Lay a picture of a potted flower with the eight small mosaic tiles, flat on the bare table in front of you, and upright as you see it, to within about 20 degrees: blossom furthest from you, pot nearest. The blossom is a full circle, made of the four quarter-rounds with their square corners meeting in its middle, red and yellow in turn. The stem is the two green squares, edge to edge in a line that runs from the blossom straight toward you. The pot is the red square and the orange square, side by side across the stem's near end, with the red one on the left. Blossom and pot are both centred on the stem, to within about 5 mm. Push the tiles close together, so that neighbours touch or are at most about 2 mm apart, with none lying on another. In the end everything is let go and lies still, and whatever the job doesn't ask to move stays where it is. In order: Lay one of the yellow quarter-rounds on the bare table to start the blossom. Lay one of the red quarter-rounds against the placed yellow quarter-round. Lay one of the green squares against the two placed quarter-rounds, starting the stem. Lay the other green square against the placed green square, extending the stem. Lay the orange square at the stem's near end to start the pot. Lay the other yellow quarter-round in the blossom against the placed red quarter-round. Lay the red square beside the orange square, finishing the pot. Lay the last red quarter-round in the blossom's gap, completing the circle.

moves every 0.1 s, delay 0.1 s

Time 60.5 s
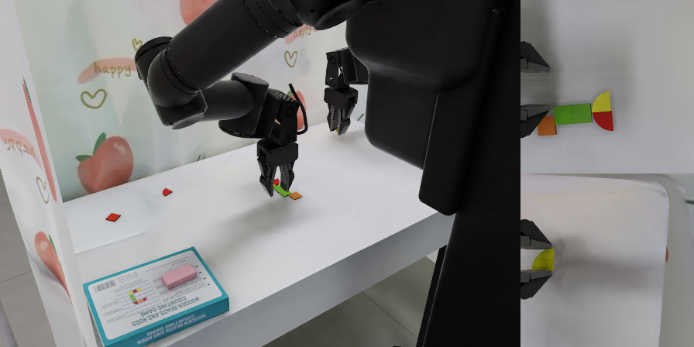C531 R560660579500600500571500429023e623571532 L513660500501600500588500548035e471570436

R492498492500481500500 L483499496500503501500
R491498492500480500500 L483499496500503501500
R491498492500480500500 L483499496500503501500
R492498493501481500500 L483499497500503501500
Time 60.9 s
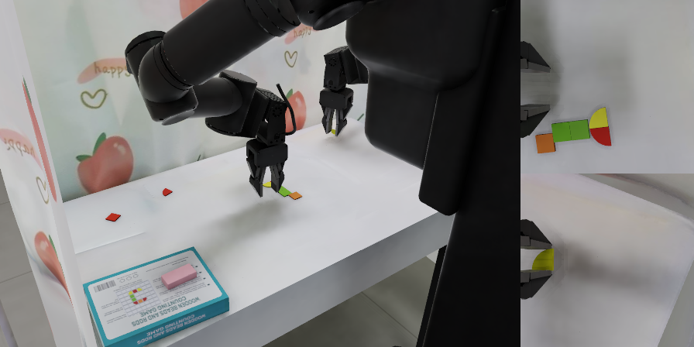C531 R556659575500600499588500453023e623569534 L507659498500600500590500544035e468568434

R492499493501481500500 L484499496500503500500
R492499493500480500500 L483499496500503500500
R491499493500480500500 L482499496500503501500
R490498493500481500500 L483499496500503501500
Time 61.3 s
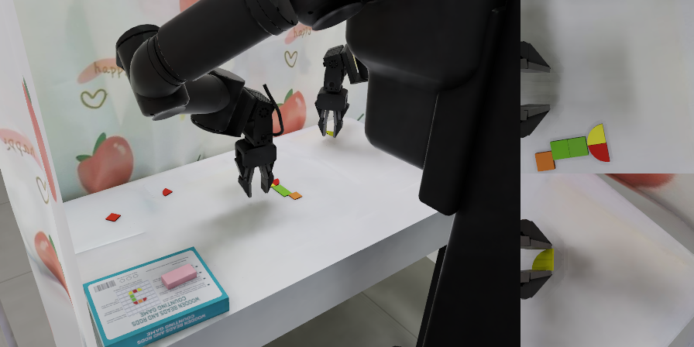C531 R553659572500600500598500481023e622567535 L500659497500600500591500540035e465565433

R490499492500481501500 L483500496500503501500
R490499492500480501500e491500501 L483500496499503501500
R491499492500480500500e489500501 L483500496499503500500
R489499491499481500500 L483499497500503500500
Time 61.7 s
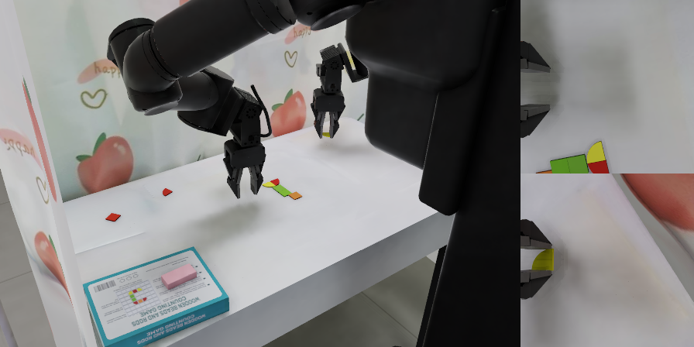C531 R550659568500600500599500510023e618565537 L494659495500600500593500536035e463563432

R489499492500481500500 L482499496500503501500
R489499492500481501500 L484500496500503501500
R490499491500480501500 L484500496500503501500
R490499492500480500500 L484500496500503500500
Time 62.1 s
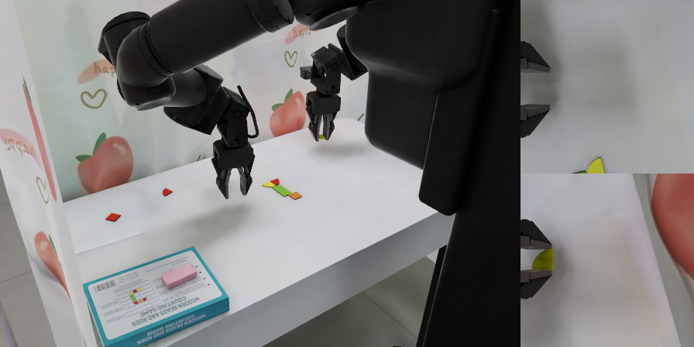C531 R546659564500600500592500539023e612564538 L488658494500600500595500532035e461560431

R489499492500480500500 L483500496500503500500
R489499492500481500500 L482500496499503501500
R490499491500481500500 L483499496499503501500
R489499491500480500500 L484499497500503500500e498499496
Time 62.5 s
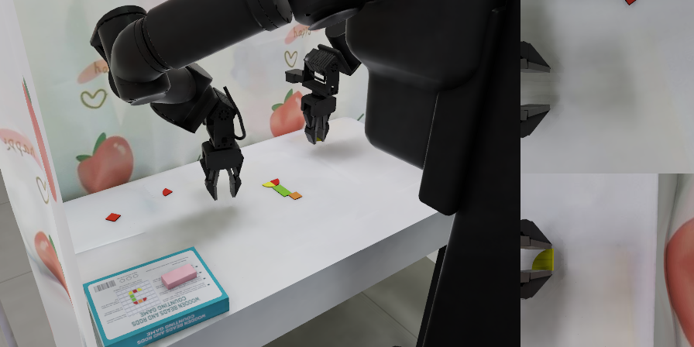C531 R543659560500600500577500564023e606561539 L482658493500600500596500527035e459558430

R489499491500480500500 L483500496500503500500e498499495
R489499491500480500500 L485501496500502500500
R490499491500480500500 L485500496500503501500
R490499491500480500500 L484499496500503501500
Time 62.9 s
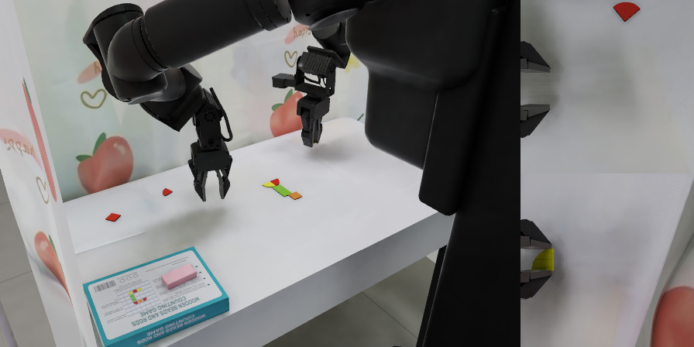C531 R539659557500600500555500583023e599558540 L476658491500600500597500523035e458557429

R489499490500480500500e486497498 L483500496500503500500
R489499490500480500500e487497498 L483501496500503500500
R488499487499481501500 L483500496499503501500
R490500489499480500500 L484500495499503501500
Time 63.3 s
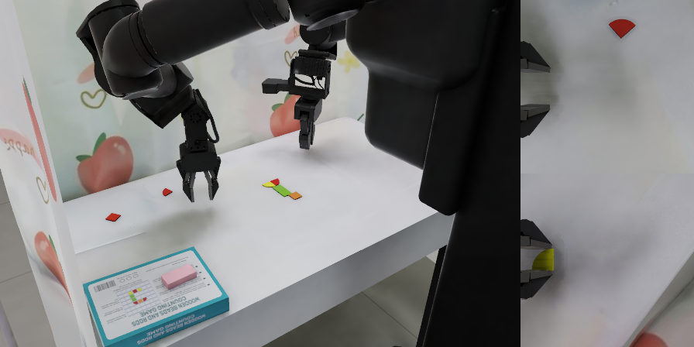C531 R535659554500600500529500596023e594556540 L469658489500600500598500519035e457555429

R491500490500479499500 L484500496500503500500
R490500490500479500500 L484500496500503500500
R490500489500480500500 L483500496
R495500494500489500500 L490500497
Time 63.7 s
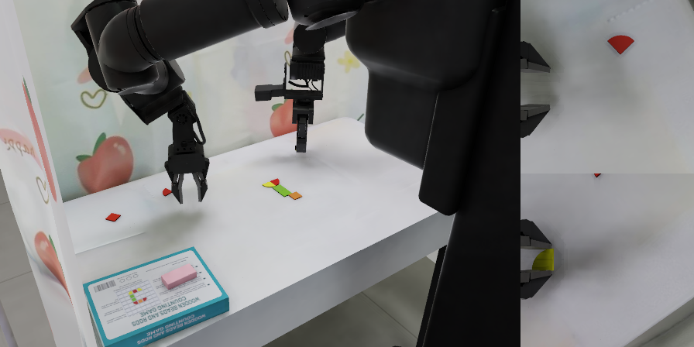C531 R532659550500600500500500600023e590553540 L463658488500600500599500515035e456553429

R495500494500490500500 L491501497500502501500
R495500494500487500500 L490501497500503500500
R493500492500487500500 L490500496
R496500496500493500500 L493500497
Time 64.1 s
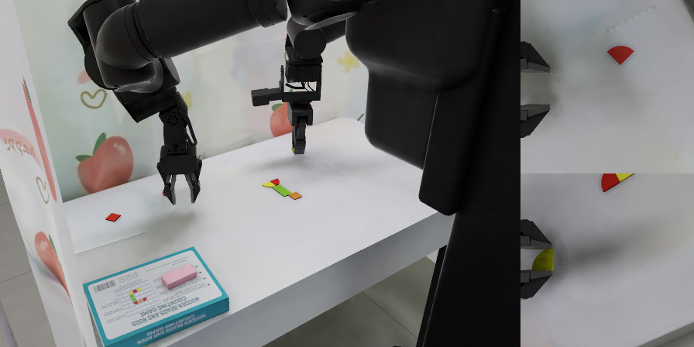C531 R529659548500600500484500599023e588551540 L460658488500600501599499512035e455552428

R497500496500494500500 L495501498499501501500
R497500496500493500500 L495501498
R496500494499492500500 L495500499500502500500
R496500495499492499500 L494500498
